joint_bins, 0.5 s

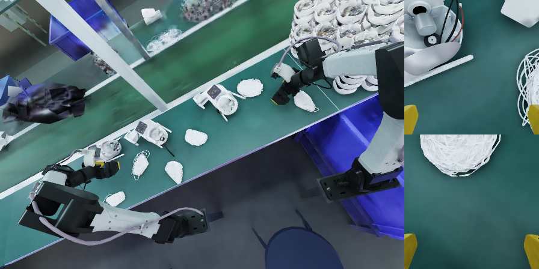R joints 1 109 61 -16 -25 -34, 413 -233 38, 39 43 -81, 67 -74 -8, 93. L joints 53 118 88 -50 33 67, 324 594 83, 51 -21 -83, -31 -95 5, 93. Camera 6 6 719, 43 18 -89, -22 -93 -29

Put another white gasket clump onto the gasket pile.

134 154 156 130 108 111 255 140 126 95 120 151 189 255
